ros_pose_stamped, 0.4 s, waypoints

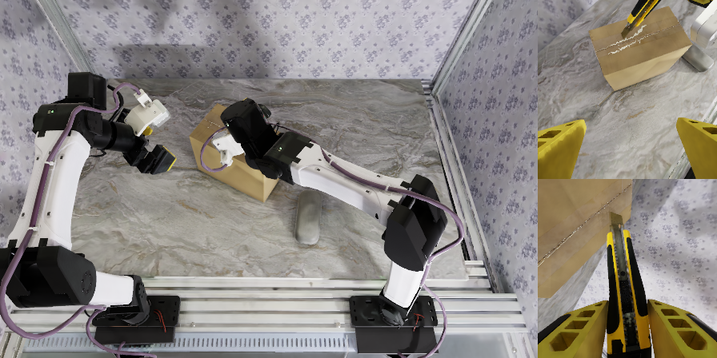R 387 31 277, 90 13 -42, 30 53 79, 38. L 307 236 269, 39 -48 -79, -76 -65 1, 92. Camera -164 -9 923, 51 0 -86, 0 -100 0
right_pose: {position: {x: 0.3868, y: 0.0310, z: 0.2771}, orientation: {x: 0.378, y: 0.754, z: 0.306, w: 0.442}}
right_gripper: {position: 0.0380}
left_pose: {position: {x: 0.3066, y: 0.2361, z: 0.2689}, orientation: {x: 0.860, y: -0.392, z: 0.295, w: 0.143}}
left_gripper: {position: 0.0922}

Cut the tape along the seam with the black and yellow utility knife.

right_pose: {position: {x: 0.3859, y: 0.0295, z: 0.2541}, orientation: {x: 0.376, y: 0.761, z: 0.294, w: 0.440}}
right_gripper: {position: 0.0238}
left_pose: {position: {x: 0.3066, y: 0.2361, z: 0.2690}, orientation: {x: 0.859, y: -0.392, z: 0.295, w: 0.143}}
left_gripper: {position: 0.0927}
